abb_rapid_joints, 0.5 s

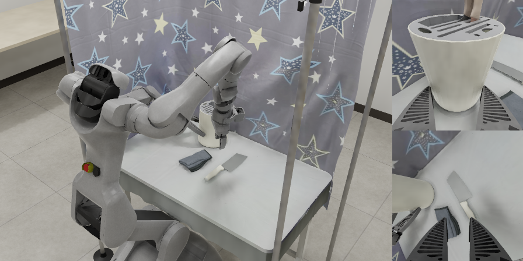R joints 59 -14 -157 -108 -149 0 -16, 527 -62 194, 25 22 -94, -51 -80 -32, 50. L joints 44 29 19 -64 -7 22 -47, 693 175 81, 55 -56 -62, -71 -70 0, 112. Camera -765 -996 1345, 63 53 -56, 64 -77 0
T_ROB_R: MoveAbsJ [59.0,-14.4,-157.2,-108.4,-149.0,-0.2,-15.9], vmax, fine, tool0;
T_ROB_R: g_MoveTo 50.5;
T_ROB_L: MoveAbsJ [43.7,28.8,18.8,-63.6,-6.8,22.1,-46.7], vmax, fine, tool0;
T_ROB_L: g_MoveTo 112.3;

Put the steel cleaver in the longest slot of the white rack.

T_ROB_R: MoveAbsJ [50.6,-1.0,-157.5,-108.1,-161.4,13.0,-13.4], vmax, fine, tool0;
T_ROB_R: g_MoveTo 51.9;
T_ROB_L: g_MoveTo 108.9;
